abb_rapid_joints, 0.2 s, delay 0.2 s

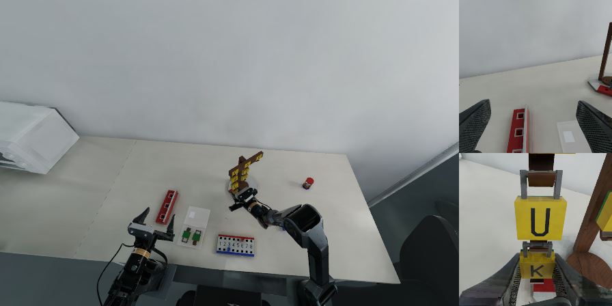R joints 38 124 -46 -5 -50 2, 380 11 66, 69 63 -36, 68 -74 0, 33. L joints -6 1 1 23 17 -16, 177 294 212, 98 -8 -17, -10 -98 -15, 100. Camera -56 18 917, 63 4 -78, 10 -100 2
T_ROB_R: MoveAbsJ [37.5,124.0,-45.7,-5.4,-50.1,1.7], vmax, fine, tool0;
T_ROB_R: g_MoveTo 33.4;
T_ROB_L: MoveAbsJ [-5.5,1.1,0.8,23.4,16.8,-16.2], vmax, fine, tool0;
T_ROB_L: g_MoveTo 99.6;

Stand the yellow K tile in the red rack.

T_ROB_R: MoveAbsJ [37.2,123.2,-44.7,-5.2,-51.6,1.5], vmax, fine, tool0;
T_ROB_R: g_MoveTo 24.8;
